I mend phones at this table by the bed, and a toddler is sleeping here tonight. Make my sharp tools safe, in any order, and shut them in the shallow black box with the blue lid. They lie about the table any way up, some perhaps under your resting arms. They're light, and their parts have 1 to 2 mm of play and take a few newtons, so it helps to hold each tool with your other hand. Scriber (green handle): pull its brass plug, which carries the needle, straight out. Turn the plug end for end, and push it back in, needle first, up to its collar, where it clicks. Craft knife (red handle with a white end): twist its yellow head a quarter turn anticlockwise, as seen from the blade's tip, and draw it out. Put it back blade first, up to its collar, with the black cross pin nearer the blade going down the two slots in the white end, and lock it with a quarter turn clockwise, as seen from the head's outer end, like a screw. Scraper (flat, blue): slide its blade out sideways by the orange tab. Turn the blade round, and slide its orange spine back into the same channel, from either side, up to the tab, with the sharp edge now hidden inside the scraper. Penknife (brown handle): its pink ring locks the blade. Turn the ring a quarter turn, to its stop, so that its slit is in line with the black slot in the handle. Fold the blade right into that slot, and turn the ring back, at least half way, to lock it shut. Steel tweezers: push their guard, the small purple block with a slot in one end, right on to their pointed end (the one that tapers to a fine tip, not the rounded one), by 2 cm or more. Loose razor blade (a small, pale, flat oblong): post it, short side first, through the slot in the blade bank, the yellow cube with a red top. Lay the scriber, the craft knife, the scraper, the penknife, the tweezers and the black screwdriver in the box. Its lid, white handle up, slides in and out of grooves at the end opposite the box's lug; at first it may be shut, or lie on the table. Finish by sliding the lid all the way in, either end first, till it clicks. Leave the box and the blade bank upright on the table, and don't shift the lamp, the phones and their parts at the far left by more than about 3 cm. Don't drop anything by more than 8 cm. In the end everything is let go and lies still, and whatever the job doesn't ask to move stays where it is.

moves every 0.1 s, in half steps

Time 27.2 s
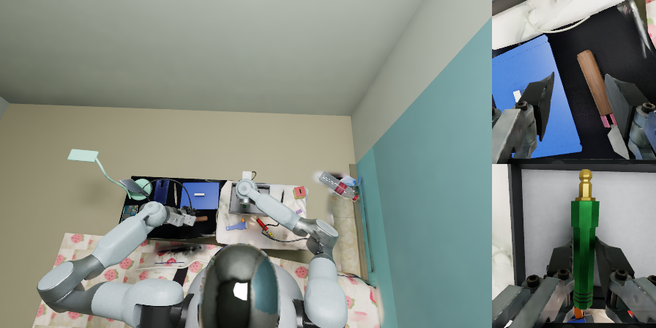C565 R501830353500598521600502494018e575753285 L436820324535592519475529408043e365715242

R509514505491504493490e489470535 L418546503453436516500
R506506503e511466531 L428540504461440518500e522554520
R510502505 L450528502473458512500e517542515
R508502501 L470518505485476507500
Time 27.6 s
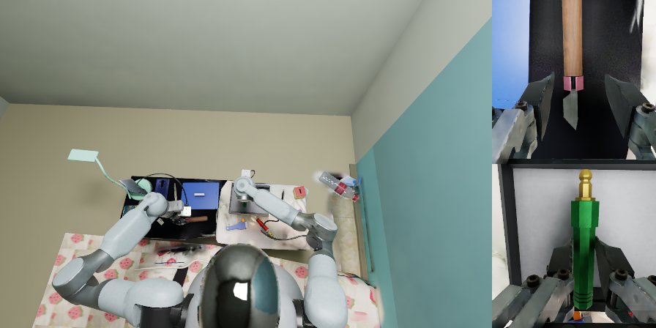C565 R502831354502598519600500493018e574749290 L424827324520598505508503400043e369723246

R504502498e509480515 L482508504494488505500
R504502500e509480515 L496502504
R510502503 L500502500
R508502501
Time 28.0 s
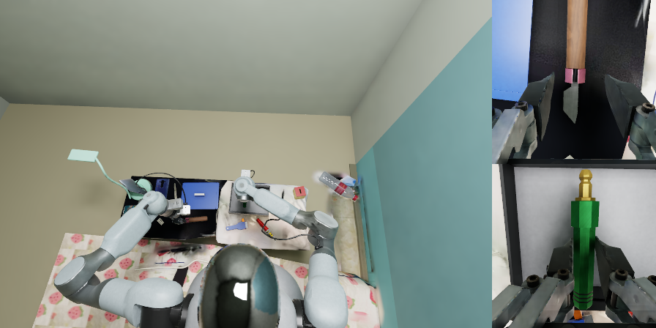C565 R502831354502598519600500493018e575746291 L423827324519598505512502401043e369724247

R506504499
R506502499
R506502499
R506502499
R506502499
R506502499
R504502500
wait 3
R500506500500502500490
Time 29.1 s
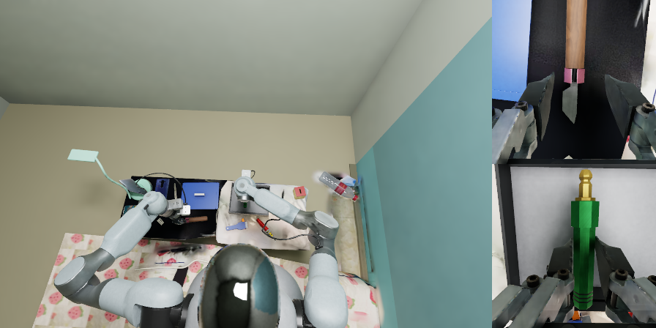C565 R502831354502598519600499493018e576746291 L423827324519598505512502401043e369724247

R500514498
R500526498e499482514
R498536496e498478518
R504544502
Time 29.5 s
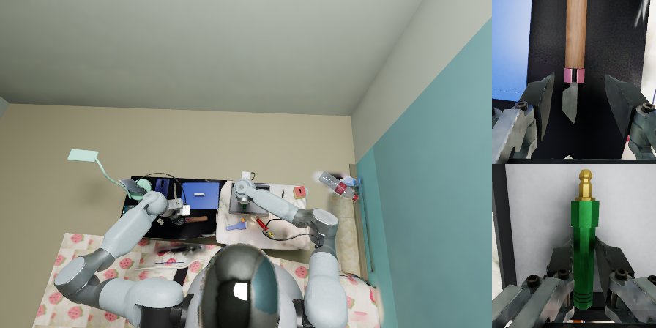C565 R502837354502598519600500492018e575744293 L423827324519598505512502401043e369724247

R504548504
R500540498
R497530494
R496514496500502500514e495490510
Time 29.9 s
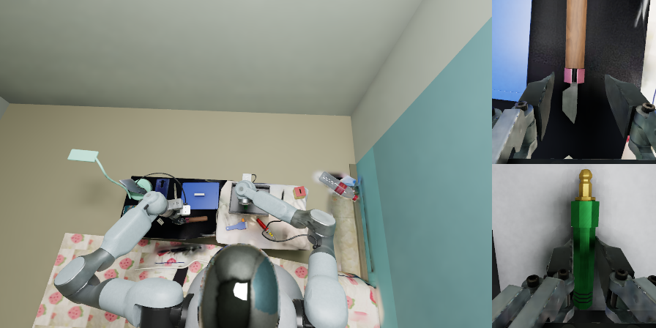C565 R503843354502598518600499491018e574745293 L423827324519598505512502401043e369724247

R496504496500500500508e497488510
R498498502502498498506
R496498502
R496500498
